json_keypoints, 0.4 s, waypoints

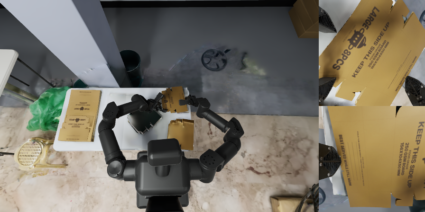R 575 -237 82, 45 16 -88, 88 9 47, 0. L 493 -27 64, 20 -54 -82, -76 -61 22, 84. Camera 64 12 1314, 33 0 -94, 0 -100 0
{"right": {"points": [520.3, -255.1, 187.4, 565.8, -237.4, 77.3, 583.4, -235.7, 86.6]}, "left": {"points": [469.6, 37.2, 162.3, 453.5, -59.1, 75.2, 532.7, 4.9, 52.4]}}

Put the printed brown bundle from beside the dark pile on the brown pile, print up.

{"right": {"points": [458.0, -249.4, 199.9, 502.9, -228.7, 90.1, 520.6, -227.3, 99.4]}, "left": {"points": [422.0, 21.0, 183.0, 401.5, -76.4, 98.7, 482.6, -19.4, 74.9]}}
